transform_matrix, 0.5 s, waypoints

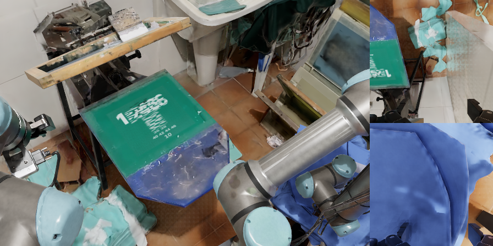R 81 -659 -247, 0 0 -100, -61 79 0, 88. L 383 167 429, 49 -1 -87, -1 100 -1, 88. Camera -163 77 1081, 51 -29 -81, -50 -87 0
right matrix: -0.791 -0.612 -0.004 0.081 -0.612 0.791 -0.001 -0.659 0.003 0.001 -1.000 -0.247; gripper: 0.088
left matrix: -0.870 -0.012 0.494 0.383 -0.018 1.000 -0.007 0.167 -0.494 -0.015 -0.870 0.429; gripper: 0.088

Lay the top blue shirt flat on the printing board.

right matrix: -0.791 -0.612 -0.003 0.070 -0.612 0.791 0.000 -0.644 0.003 0.002 -1.000 -0.234; gripper: 0.014
